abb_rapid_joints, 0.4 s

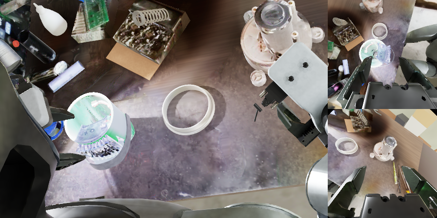R joints 4 -17 -17 -49 -22 49 62, 235 -196 133, 73 29 -62, 53 -81 24, 82. L joints -7 65 9 -48 -19 59 -64, 194 138 142, 21 -56 -81, -95 -30 -4, 63. Camera -27 -202 705, 38 31 -87, 0 -94 -34
T_ROB_R: MoveAbsJ [3.9,-16.9,-16.8,-48.9,-22.4,48.8,62.2], vmax, fine, tool0;
T_ROB_R: g_MoveTo 81.8;
T_ROB_L: MoveAbsJ [-7.3,64.8,9.0,-48.2,-19.3,59.0,-63.8], vmax, fine, tool0;
T_ROB_L: g_MoveTo 62.6;

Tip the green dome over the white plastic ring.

T_ROB_R: MoveAbsJ [4.5,-16.5,-14.6,-50.2,-24.0,48.4,60.8], vmax, fine, tool0;
T_ROB_L: MoveAbsJ [-17.4,67.2,-1.3,-46.6,-20.2,62.9,-63.7], vmax, fine, tool0;
T_ROB_L: g_MoveTo 62.1;
